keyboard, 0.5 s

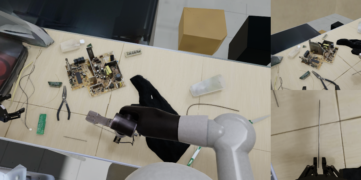R -72 1025 184, -14 99 6, 39 0 92, 12. L -433 785 249, 55 55 63, 74 4 -67, 69. Camera 1036, 0 93 36, 100 0 0

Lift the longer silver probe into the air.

R> a1 r1 w1 x12
